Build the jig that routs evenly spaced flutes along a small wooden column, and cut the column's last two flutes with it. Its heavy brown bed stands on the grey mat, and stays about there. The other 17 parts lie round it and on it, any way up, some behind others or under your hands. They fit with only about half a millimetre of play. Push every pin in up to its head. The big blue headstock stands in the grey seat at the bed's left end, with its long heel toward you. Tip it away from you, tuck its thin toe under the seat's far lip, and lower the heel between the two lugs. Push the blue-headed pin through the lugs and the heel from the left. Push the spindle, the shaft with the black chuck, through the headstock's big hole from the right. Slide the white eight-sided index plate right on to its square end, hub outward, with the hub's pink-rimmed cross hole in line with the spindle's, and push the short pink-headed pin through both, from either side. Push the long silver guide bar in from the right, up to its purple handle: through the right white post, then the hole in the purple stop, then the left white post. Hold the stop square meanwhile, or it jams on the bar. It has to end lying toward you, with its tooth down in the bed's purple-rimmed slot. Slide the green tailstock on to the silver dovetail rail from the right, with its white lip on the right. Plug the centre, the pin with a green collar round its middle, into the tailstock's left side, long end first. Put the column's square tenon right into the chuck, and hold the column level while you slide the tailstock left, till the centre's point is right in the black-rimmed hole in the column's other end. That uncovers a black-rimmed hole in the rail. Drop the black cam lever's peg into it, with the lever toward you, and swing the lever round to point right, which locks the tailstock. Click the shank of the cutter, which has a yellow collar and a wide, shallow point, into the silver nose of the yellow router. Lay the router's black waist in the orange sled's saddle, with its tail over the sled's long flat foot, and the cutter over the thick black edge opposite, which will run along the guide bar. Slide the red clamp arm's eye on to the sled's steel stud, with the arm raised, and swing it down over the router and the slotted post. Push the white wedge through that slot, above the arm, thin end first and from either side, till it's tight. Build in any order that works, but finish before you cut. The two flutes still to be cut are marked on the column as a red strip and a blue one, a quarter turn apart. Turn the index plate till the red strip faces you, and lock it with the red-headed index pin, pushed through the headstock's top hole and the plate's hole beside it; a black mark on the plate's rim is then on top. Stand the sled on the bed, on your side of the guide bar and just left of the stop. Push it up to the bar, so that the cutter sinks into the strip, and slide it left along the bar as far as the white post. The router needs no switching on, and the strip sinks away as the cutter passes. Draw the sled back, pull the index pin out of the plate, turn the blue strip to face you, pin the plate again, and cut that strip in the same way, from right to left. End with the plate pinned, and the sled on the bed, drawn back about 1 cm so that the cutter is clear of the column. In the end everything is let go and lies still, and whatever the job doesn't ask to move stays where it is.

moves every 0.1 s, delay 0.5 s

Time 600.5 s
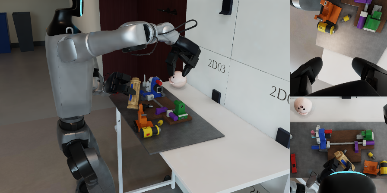C524 R528576468482597484578524557048e490535425 L489607499594533490510445417035e436583541

hold
L506500501494496502490
L512501502488492504490
L516501504484489506490
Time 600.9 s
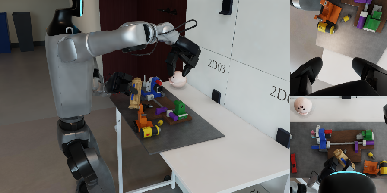C524 R528576468482597484578524557048e490535425 L489607500594533491513443419035e436584540

L517501506483487507490
L518501507483487507490
L518501507483487507490
L518502507483487507490
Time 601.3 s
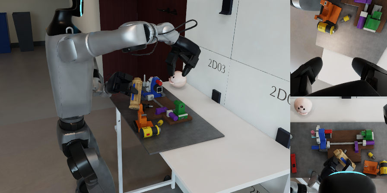C524 R528576468482597484578524557048e490535425 L490608499594534492515440421035e436584539

L517502507483487507490
L517502507483487507490
L518501506483488506490
L518502506482487507490
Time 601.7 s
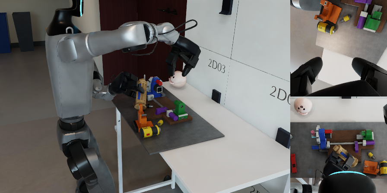C524 R528576468482597484578524557048e490535425 L496608501591541498531428438035e436588535

L517502506482488507490
L517502506482487507490
L517501506483488507490
L517501506483487507490
